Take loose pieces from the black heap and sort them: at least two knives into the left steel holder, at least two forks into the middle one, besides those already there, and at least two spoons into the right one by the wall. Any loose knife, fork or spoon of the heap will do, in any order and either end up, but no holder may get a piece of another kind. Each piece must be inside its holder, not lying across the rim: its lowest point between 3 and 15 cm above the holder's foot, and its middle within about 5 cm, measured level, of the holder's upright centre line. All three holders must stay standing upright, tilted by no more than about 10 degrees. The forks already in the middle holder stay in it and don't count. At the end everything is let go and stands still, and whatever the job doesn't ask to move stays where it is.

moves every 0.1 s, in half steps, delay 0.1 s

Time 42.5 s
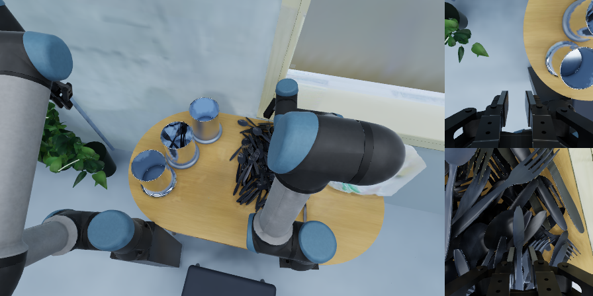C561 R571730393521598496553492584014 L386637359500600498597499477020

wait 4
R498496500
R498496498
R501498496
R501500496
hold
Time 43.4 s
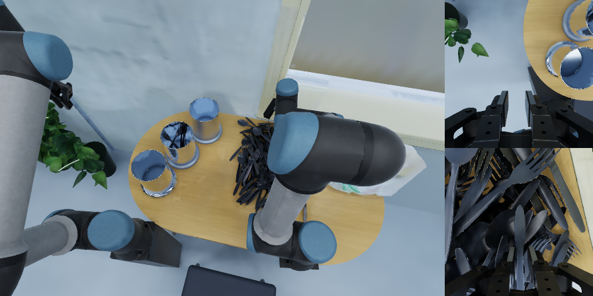C561 R571730393521598495553492584014 L386637359500600498597499477020

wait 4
R498498498
R498498498500502498500
R498500498
hold
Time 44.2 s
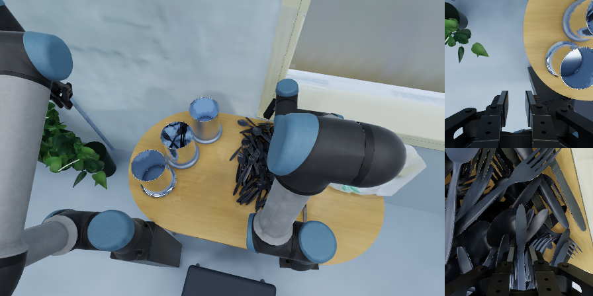C561 R571730392522598496554492584014 L386637359500600498597499477020

R500504500
R500506500
R500506500
R500506498
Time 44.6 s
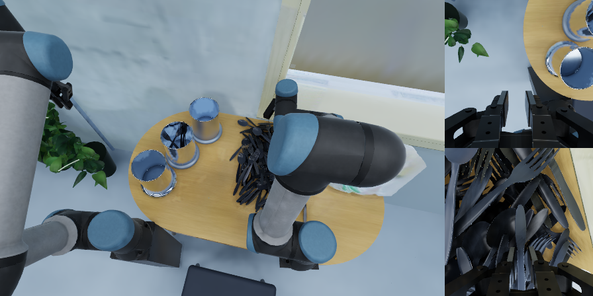C561 R571730392522597496554491584014 L386637359500600498597499477020

R500508498
R500508498
R502508500
R500500500
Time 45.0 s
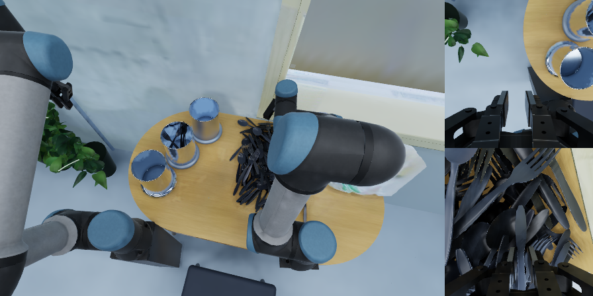C561 R571731392522597496554491584014 L386637359500600498597499477020

hold
R500498500
hold
hold
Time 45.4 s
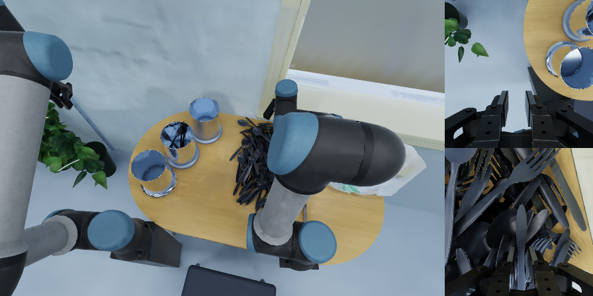C561 R571730392522597496554492584014 L386637359500600498597499477020

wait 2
R500502500503500507500
R502502500506500513500
R502504500507500520500
R500500500500500500500
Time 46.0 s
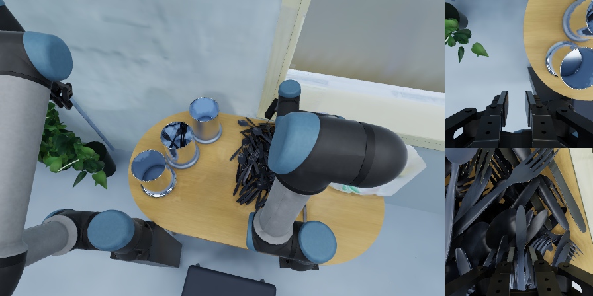C561 R571731392517598498554493584014 L386637359500600498597499477020

R500500500500500500500
hold
hold
hold
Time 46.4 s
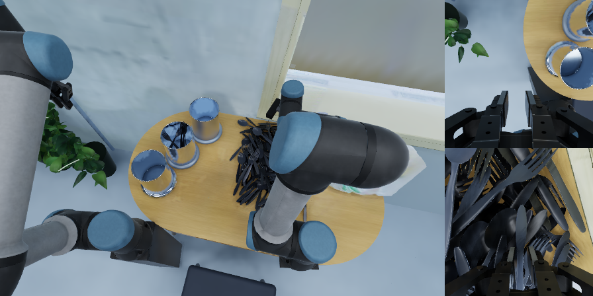C561 R571731392516599498554493584014 L386637359500600498597499477020

hold
R500498500
R500496500
R498498500
R496498501
R494498501
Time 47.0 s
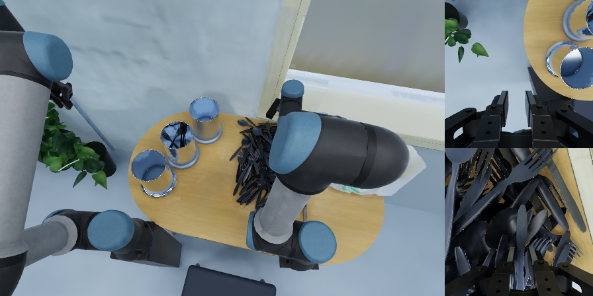C561 R571731392516599498554493584014 L386637359500600498597499477020

R494498501
R494498501
R496498501
hold
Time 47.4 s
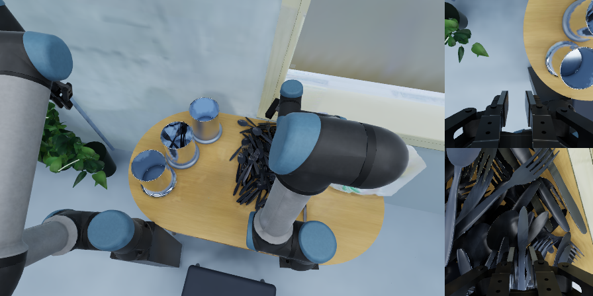C561 R570730392516599498554493584014 L386637359500600498597499477020

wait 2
R500500502
R499502504
R499504504
R500504502
R500506500
R500500500
